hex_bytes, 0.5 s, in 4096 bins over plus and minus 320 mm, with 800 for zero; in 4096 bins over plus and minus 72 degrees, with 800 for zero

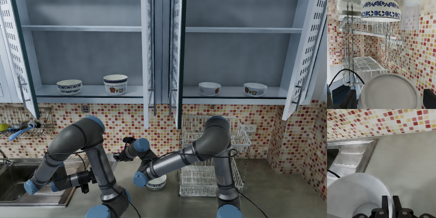R -275 805 1176, -54 65 53, 84 43 33, 10. L -337 865 1148, 92 -5 38, -38 4 93, 88. Camera 1057, 0 37 93, 100 0 0

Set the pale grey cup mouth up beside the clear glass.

9478446D47FE7F4804FE87FC8007FF800803805000
